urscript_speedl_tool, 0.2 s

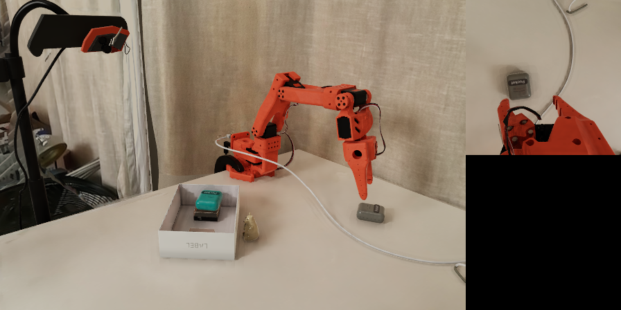R 223 293 600, 15 97 -20, -46 -11 -88, 57. Camera 364, 0 36 93, 100 0 0

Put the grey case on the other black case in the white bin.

speedl(in_tool([0.007, -0.062, 0.077, 0.04, 0.08, -0.32]), a=5)
rq_move(126)
